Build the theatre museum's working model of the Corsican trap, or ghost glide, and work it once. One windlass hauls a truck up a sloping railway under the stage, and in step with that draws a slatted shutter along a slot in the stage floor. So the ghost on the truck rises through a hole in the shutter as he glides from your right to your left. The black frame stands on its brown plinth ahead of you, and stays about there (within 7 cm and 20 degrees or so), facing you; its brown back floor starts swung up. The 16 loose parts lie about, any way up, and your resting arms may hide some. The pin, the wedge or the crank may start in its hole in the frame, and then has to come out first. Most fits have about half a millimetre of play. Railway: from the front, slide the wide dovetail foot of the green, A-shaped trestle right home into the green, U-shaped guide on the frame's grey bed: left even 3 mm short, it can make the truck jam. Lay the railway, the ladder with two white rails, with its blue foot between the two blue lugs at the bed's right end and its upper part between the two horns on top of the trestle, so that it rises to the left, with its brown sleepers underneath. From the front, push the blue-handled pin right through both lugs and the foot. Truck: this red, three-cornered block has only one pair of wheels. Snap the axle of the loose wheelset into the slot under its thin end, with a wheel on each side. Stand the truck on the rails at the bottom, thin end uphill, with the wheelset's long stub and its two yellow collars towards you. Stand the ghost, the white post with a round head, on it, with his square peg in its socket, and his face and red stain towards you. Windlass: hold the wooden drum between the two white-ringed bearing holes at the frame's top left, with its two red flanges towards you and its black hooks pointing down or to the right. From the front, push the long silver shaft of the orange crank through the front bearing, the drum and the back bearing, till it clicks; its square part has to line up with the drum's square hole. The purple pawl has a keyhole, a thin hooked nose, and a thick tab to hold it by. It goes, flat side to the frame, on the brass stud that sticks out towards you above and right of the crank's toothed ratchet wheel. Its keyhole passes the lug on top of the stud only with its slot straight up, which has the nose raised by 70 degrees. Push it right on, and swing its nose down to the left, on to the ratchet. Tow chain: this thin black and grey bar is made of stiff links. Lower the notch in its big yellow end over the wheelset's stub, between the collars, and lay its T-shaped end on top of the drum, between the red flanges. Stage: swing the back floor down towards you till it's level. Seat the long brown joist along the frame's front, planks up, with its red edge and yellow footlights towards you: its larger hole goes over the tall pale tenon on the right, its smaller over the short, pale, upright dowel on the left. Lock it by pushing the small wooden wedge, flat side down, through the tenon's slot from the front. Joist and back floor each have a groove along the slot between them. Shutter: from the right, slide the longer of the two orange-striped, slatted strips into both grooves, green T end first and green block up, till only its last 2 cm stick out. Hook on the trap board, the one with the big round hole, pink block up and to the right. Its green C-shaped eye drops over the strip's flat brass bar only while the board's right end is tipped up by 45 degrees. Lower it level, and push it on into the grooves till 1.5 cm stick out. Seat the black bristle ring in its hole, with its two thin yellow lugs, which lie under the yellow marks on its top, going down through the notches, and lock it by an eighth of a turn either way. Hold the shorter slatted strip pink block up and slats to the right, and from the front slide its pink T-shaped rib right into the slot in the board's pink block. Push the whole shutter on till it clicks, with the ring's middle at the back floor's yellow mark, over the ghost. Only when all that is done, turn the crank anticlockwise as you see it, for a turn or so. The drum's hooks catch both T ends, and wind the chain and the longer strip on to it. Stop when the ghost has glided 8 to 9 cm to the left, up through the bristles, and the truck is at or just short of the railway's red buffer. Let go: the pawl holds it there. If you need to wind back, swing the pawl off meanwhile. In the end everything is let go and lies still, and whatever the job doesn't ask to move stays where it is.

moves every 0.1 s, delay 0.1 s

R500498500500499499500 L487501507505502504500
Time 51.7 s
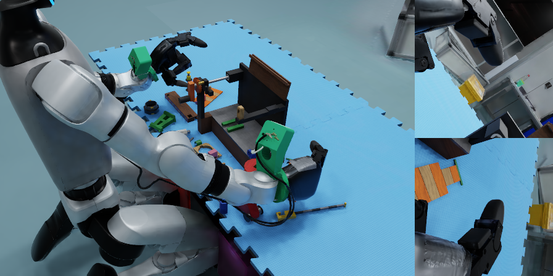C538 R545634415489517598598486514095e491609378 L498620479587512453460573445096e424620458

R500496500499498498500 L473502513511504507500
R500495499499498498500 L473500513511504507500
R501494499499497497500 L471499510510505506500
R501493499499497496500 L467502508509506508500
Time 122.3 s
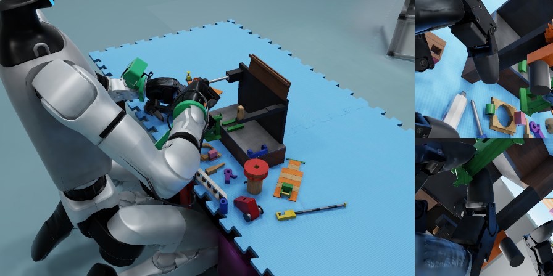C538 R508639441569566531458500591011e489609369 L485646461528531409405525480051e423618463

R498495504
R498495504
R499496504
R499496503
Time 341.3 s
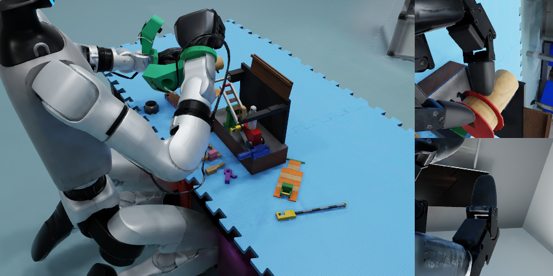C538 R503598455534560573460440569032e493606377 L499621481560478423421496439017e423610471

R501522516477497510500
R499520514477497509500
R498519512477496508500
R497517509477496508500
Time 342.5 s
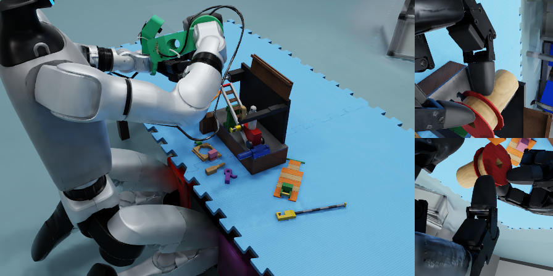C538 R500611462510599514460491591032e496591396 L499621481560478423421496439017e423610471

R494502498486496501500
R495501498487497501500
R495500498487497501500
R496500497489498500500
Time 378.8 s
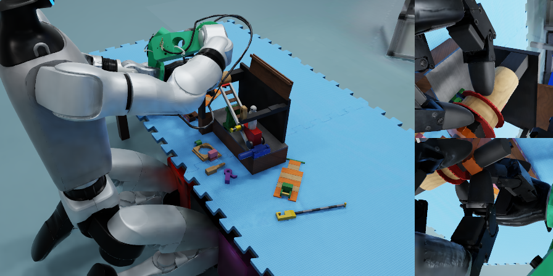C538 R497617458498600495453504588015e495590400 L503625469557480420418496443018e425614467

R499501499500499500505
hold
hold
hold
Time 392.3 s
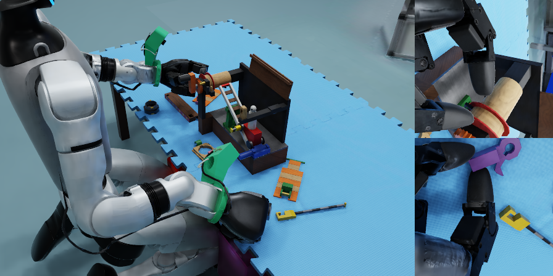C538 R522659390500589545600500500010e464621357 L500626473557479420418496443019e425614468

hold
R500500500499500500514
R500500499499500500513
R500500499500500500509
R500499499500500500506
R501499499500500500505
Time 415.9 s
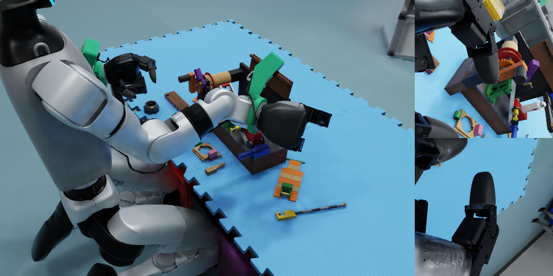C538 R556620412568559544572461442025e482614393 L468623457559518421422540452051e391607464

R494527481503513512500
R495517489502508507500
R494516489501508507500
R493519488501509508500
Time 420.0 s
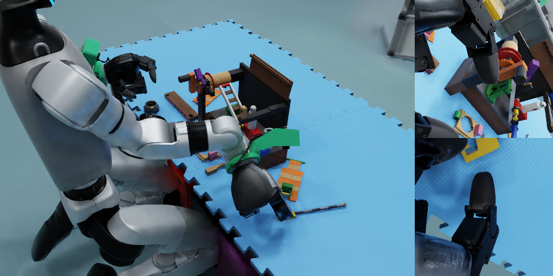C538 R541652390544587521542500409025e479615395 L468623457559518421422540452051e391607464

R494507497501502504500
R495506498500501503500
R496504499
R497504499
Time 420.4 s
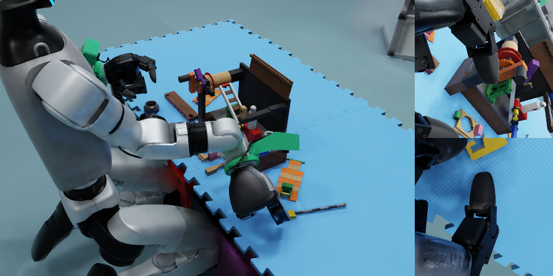C538 R540653390543588521541502409025e479615395 L468623457559518421422540452051e391607464

R497504499
R497503499
R498503499
R498502499
R499502499
hold
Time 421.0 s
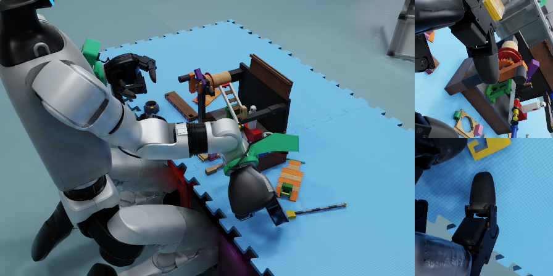C538 R539653390541589520541502409025e479615395 L468623457559518421422540452051e391607464

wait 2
R502504501
R503508502498500500500
R504510503
R504506503
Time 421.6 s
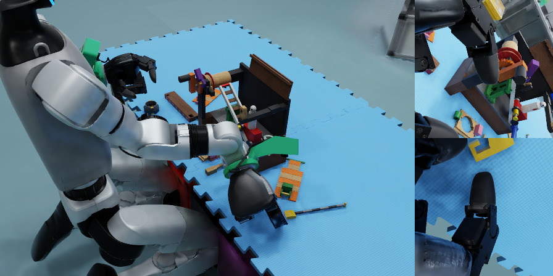C538 R540656390540590519541501409025e480614395 L468623457559518421422540452051e391607464

R504505503
R505504503
R505505503
R504504502500500499494
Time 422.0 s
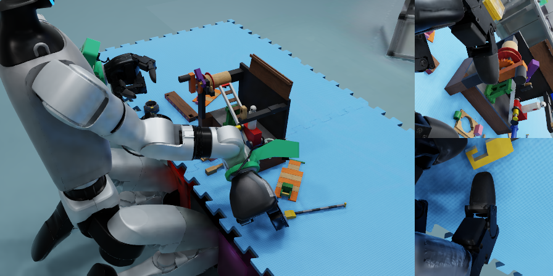C538 R540658390540590518541501409025e482614395 L468623457559518421422540452051e391607464

R504503502500500499494
R504501502
R503501501
R501501501501501500477
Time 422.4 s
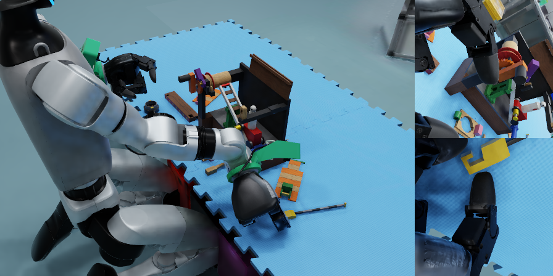C538 R541659390541589518541499409025e483612394 L468623457559518421422540452051e391607464

R500501501501501500477
R501500500500501500485
R501499500500500500488
R500500501501500500488
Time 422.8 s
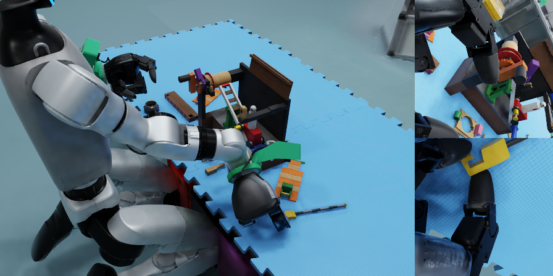C538 R541660390541589517540499408016e484612394 L468623457559518421422540452051e391607464

R500499501501500500488
hold
hold
hold
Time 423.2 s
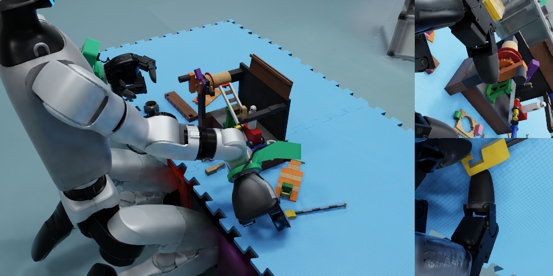C538 R541659390541589518540500408016e484612394 L468623457559518421422540452051e391607464

hold
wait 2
R500495500 L513493501501502497465
R500489500 L526485502501504494465
R500486500 L531483503501505493474
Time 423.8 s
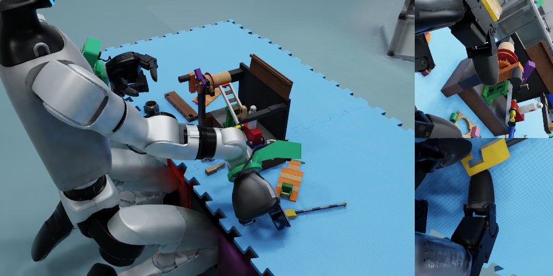C538 R541659391541589519540501408016e483612394 L471621457558517420423543453040e393607464

R506483499500498496490 L530482502499506495488
R510481499501497492490 L530480501499506495500
R511482500501497491490 L526482500499505496500
R515479503502495487490 L527478498498507495500
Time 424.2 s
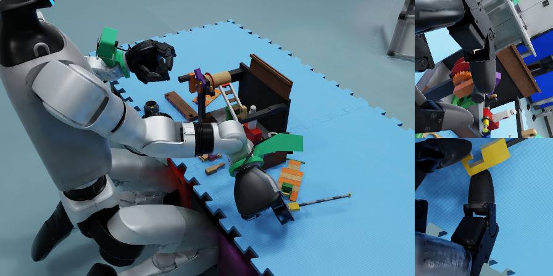C538 R544653391546586522541501409016e482613395 L483612457552513416424551460022e405610468

R520475504503493483490 L530473496498509494500
R522470507504490479490 L532466493497511493500
R522466509504489478490 L530465491496511494500
R519464511504488478490 L526467490496511496500
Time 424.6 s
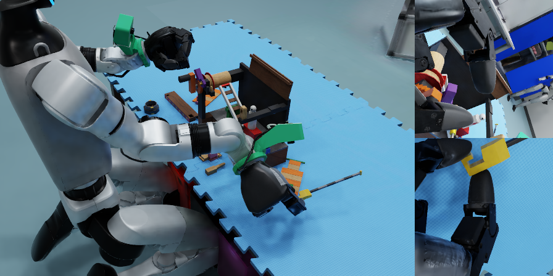C538 R549645393559574531550497413016e480615393 L494601455543507410424557469022e416611471

R517463513504487479490 L522469489496511496500
R513463514504486479490 L516475491497509497500
R510463515503485480490 L513478492497508498500
R506463517503484480490 L508486495498505499500
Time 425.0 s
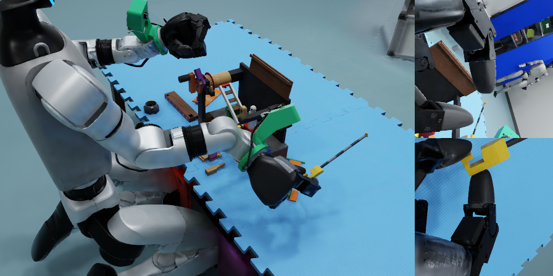C538 R554635397568558545561490422016e478617391 L500592451532503405423559475022e425609472

R504463518503484481490 L504492497
R500463519502483481490 L501496499
R497464520502483482490 L501496500
R493465522502482483490 L501496500
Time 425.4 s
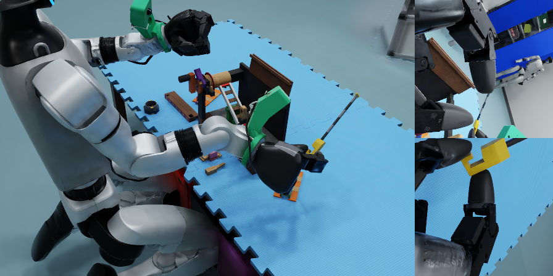C538 R554624403567543560572478434016e476619388 L500592450530502405423559476022e427609472

R491466523502481484490 L501496500
R487467523502481485490 L501496500
R485468522501480485490 L501496500
R481470523501480486490 L501498500
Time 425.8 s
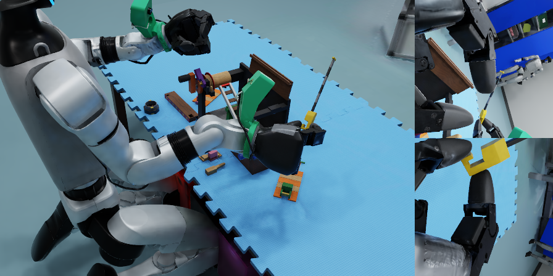C538 R550615411558531575581467451016e474621385 L501591450530501405423559477022e427609472

R479471522501480486490
R476473523500480487490
R475474521500480487490
R472476521499480487490
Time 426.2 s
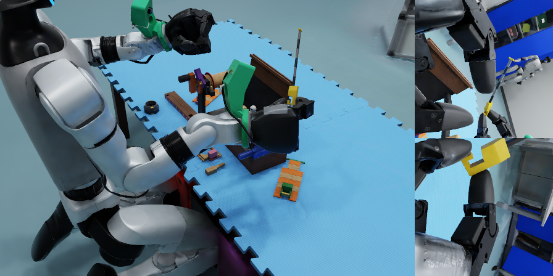C538 R542606419542525587584454472016e473622382 L501591450530501405423559476022e428608472

R471478520499479488490
R468480519499479488490
R467481517499479489490
R466483516498480489490
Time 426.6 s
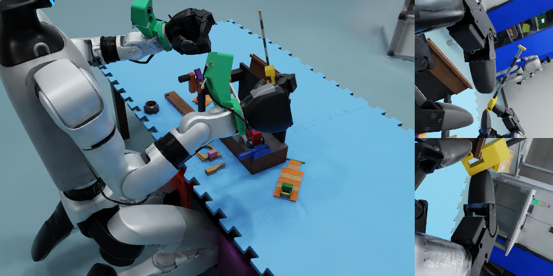C538 R533601425524523594583444492016e472622379 L501591450530501405423559476022e428608472

R466485515497480489490
R469488512497483491490
R472491510498485492490
R477494507498488494490
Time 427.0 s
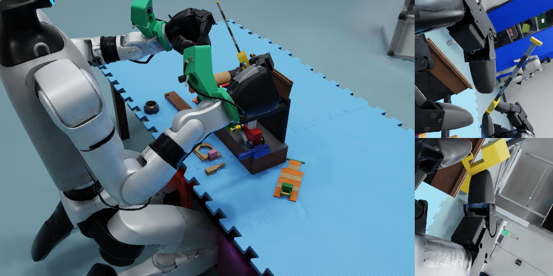C538 R522597431504526597575435514016e472623376 L501591450530501405423559476022e428608472

R481496505498490495490
R484497503498491496490
R486498502498492496490
R491498500499495497490
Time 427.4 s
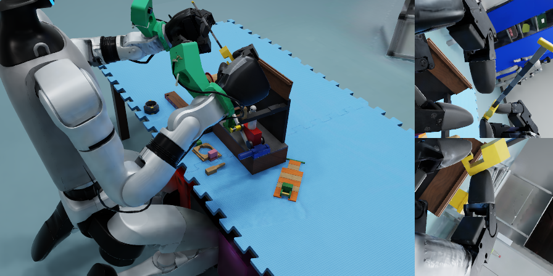C538 R514596435491530595568432528016e472622375 L501591450530501405423559476022e428608472

R493499500499496498490
R493499500499496499490
R493500499499496498490
R495499499500497498490
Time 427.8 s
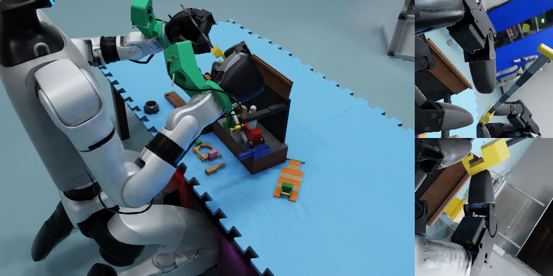C538 R511596436486533593564431534016e473622374 L501591450530501405423559476022e428608472

R496500498499497499490
R496500499499497499490
R496500499499497499490
R498499498
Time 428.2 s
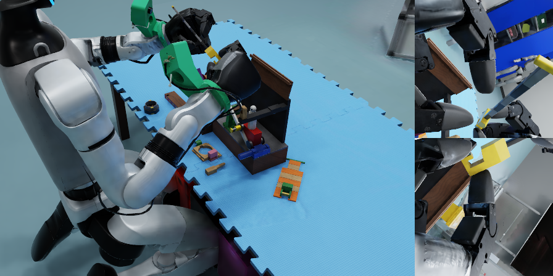C538 R508597437482535592561431539016e473622373 L501591450530501405423559476022e428608472

R500498497
R502498496
R503498496
R503498496
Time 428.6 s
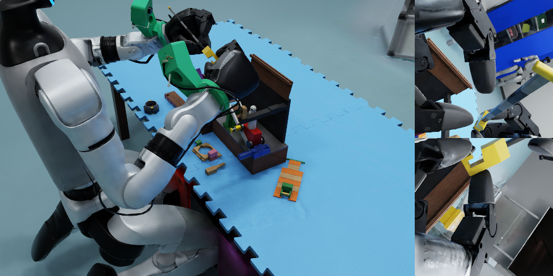C538 R508597437480535591560431540016e473622373 L501591450530501405423559476022e428608472

R504499496
R504499496
R503499497
R502500498
hold
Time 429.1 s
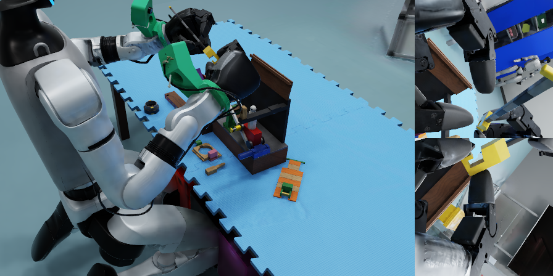C538 R508596436481534592561430538016e473622373 L501591450530501405423559476022e428608472

hold
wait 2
L501500493500498499500
L503500488
L503500488500498500500
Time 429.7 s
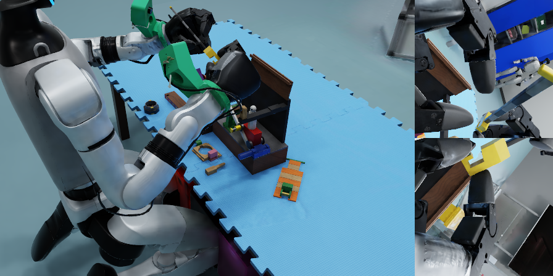C538 R509596436482534592561430538016e473622373 L501590450531500405424560475022e428609472

L503502489
L503502490
L503502490
L503502491
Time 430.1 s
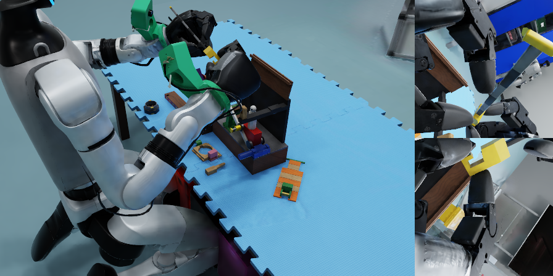C538 R509596436482534592561430538016e473622373 L502590446532500405424560474022e429610471

L502501491
L502501492
L501501494500500500489
L501501495500500500489
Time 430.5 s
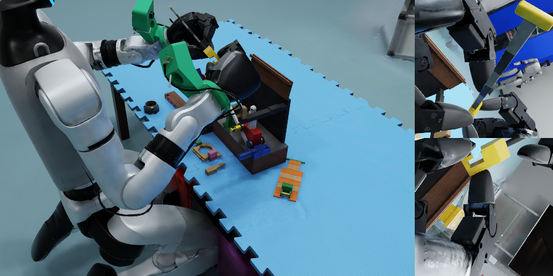C538 R509596436482534592561430538016e473622373 L503590444532500405424560474019e430610470

L501501495500500500492
L501501495
L501501497500500500490
L500501498500500500490
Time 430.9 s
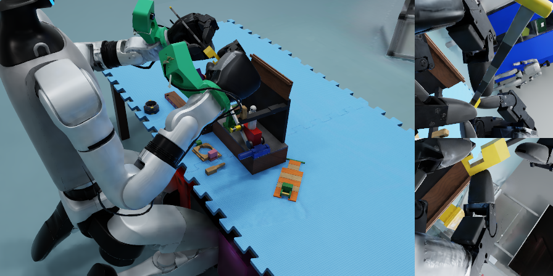C538 R509596436482534592561430538016e473622373 L503590443533500405424560474007e430610470

L500501498500500500494
hold
hold
hold
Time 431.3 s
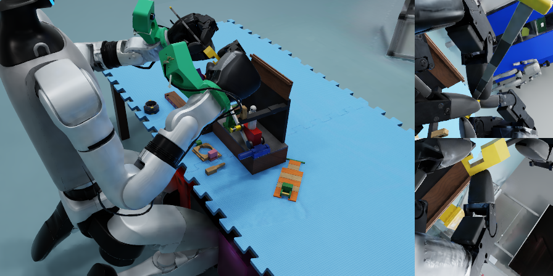C538 R509596436482534592561430538016e473622373 L503590443533500406424560473002e430610470

hold
hold
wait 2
R499500501500500500514
R500500501500500500513
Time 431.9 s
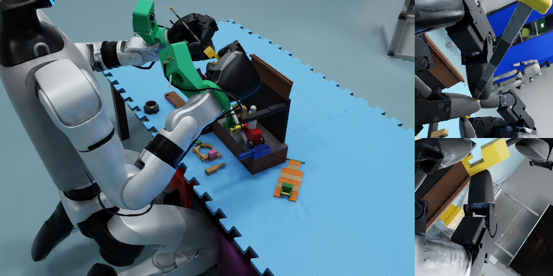C538 R509596436482534592561430538016e473622373 L503590442533500406424560473002e430610470

R500500501500500500509
R499500501500500500505
R500500500500500500505
R500500500500501500505
R500500500500501500505
hold
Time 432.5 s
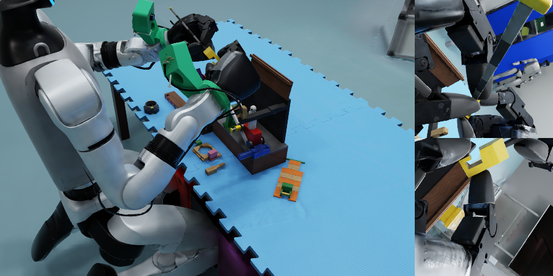C538 R508596436482534592561431538018e473622373 L503590442532500405424560474002e430610470

hold
hold
R499493492500499495511
R498485484499497491511
R493480490499495485510 L492503504503504504500
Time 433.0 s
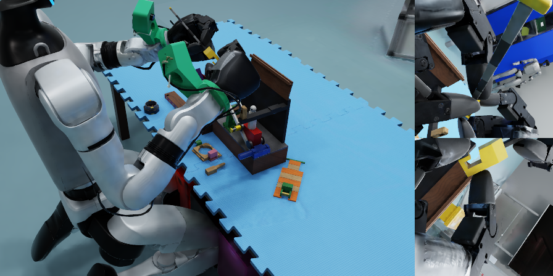C538 R508595434483537591558429540021e474622372 L503590442532500405424560474002e429610471

R488479500500493481508 L483507506507508508500
R483481508500492478507 L475509508508512512500
R482484510499492477506 L472508506508514513500
R482487510499493477505 L472506505507514513500
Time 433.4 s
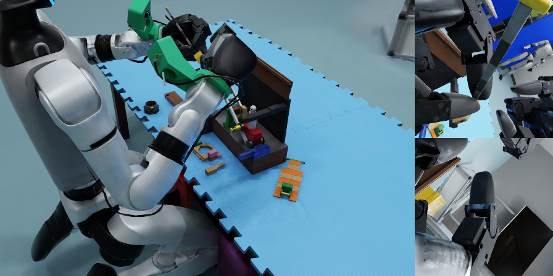C538 R504588435484541590536418544024e478619371 L496594445520514403415552489002e424606474

R482487509499493477505 L472505505506513512500
R481490509498492477505 L473503504505512511500
R482491508498492478505 L473503505505512511500
R482493507499492478500 L476501504504510509500
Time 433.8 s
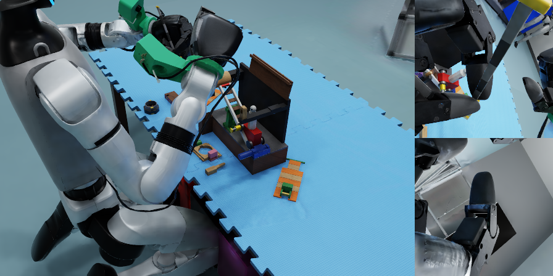C538 R497584438487547588507412548025e482617371 L486597446502524403408539508002e418601478

R482495507499492478500 L479500503503508508500
R482496506498492478500 L483499502502507507500
R483497505498493478500 L486499503502506506500
R484499504498493478500 L492498503500503503500
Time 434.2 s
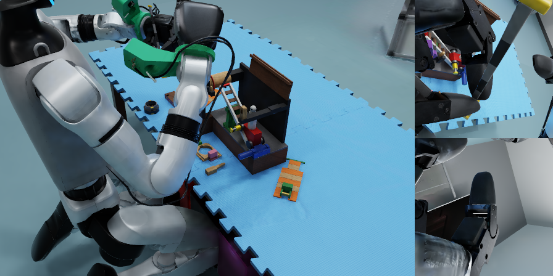C538 R491582441492551586479415549025e486613372 L480598446490528405406529519002e415597480

R484500504498492478500 L497497503
R485501504497492478500 L500497502
R486502503497492479500 L500498502
R488503502497493480500 L500498502
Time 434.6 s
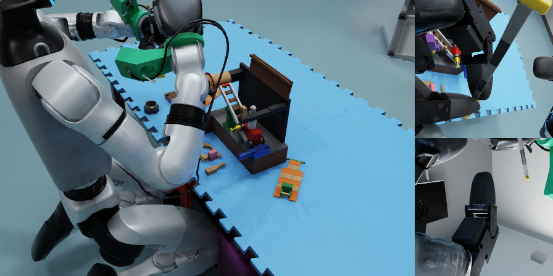C538 R484582442497555583451427547025e490609374 L479598447488528405406528520002e414597480

R489504501497493480500 L500498502
R491505501497493481500 L501498502
R492506501497494481500 L501499502
R493507500497494481500
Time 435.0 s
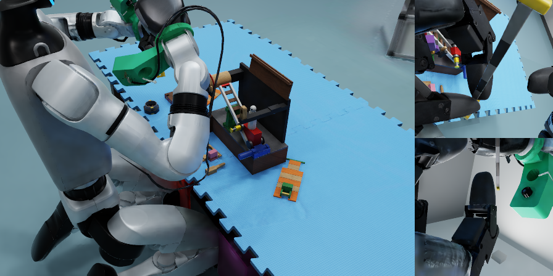C538 R479584442503558581430443544025e494605375 L479597447489527404406529519002e414596480

R494507500497494481500
R495507499497494482500
R497507499496494483500
R500507498496495483500
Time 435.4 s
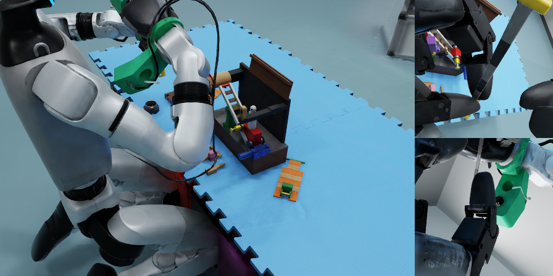C538 R476586442510560579415463538025e496601376 L479597447489527404406529519002e414596480

R500507498496495484500
R501507498497496485500
R502507499497496485500
R504506499497497485500
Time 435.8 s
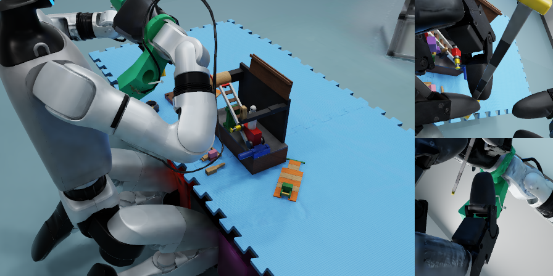C538 R475589441515561578408481534025e498598377 L479597447489527404406529519002e414596480

R504506498496497485500
R506506498496497486500
R507506497496497486500
R507506497496497486500
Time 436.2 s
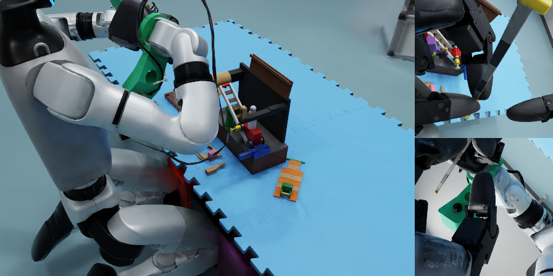C538 R475592440523561576404503527025e500594378 L479597447489527404406529519002e414596480

R508505497496498487500e502493505
R508505498496498488500e502494505
R509503498497499489500
R510501499498500490500
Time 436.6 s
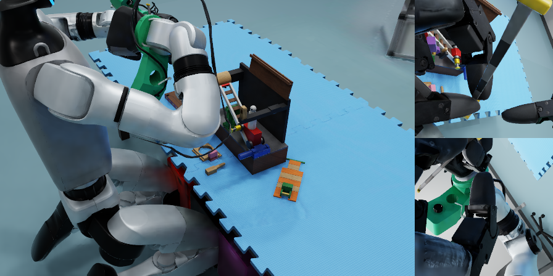C538 R476594439529561574404520521025e500591379 L479597447489527404406529519002e414596480

R509502498498500491500
R508501499498500493500
R508500499498500494500
R507498500499501496500
